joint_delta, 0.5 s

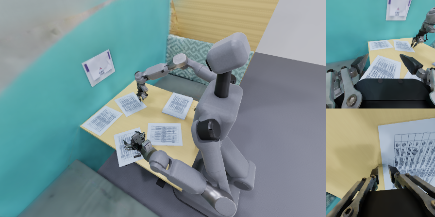R joints -145 -78 79 47 6 30 -55, 680 -146 15, 15 -7 -99, 41 91 0, 28. L joints 97 -61 -71 -135 -41 34 25, 415 328 214, 92 -28 -28, -28 -96 3, 88. Camera -23 672 991, 34 -61 -72, -87 -49 0

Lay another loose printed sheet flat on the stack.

R498507512507488494500472
